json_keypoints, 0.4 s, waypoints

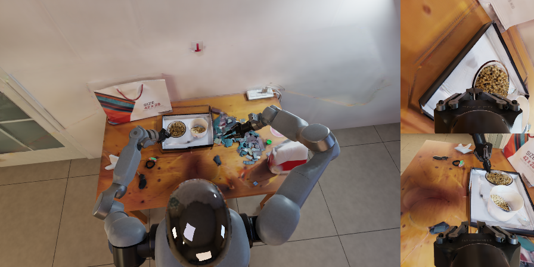R 541 -190 133, 6 75 -66, 100 1 10, 18. L 635 126 53, 44 -44 -78, 55 -56 62, 4. Camera -86 -8 1303, 49 -3 -87, -11 -99 -3
{"right": {"points": [533.7, -280.2, 211.7, 522.1, -190.3, 130.9, 559.5, -190.0, 134.6]}, "left": {"points": [583.0, 179.3, 146.9, 642.0, 119.7, 60.3, 628.8, 133.2, 45.3]}}

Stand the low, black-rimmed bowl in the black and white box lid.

{"right": {"points": [533.8, -280.1, 211.8, 522.0, -190.2, 131.0, 559.8, -189.9, 134.8]}, "left": {"points": [583.7, 177.5, 136.5, 642.6, 118.6, 49.5, 631.7, 129.7, 36.9]}}
